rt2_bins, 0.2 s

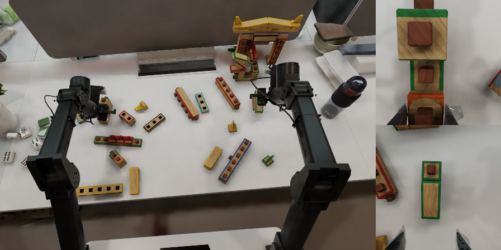R 512 -346 154, 49 -5 -87, -11 -99 0, 44. L 542 308 54, 27 -4 -96, -15 -99 0, 30. Camera 39 -28 903, 46 -1 -89, -7 -100 -2

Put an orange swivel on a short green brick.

0 128 128 128 128 128 128 127 128 128 128 128 128 128 197
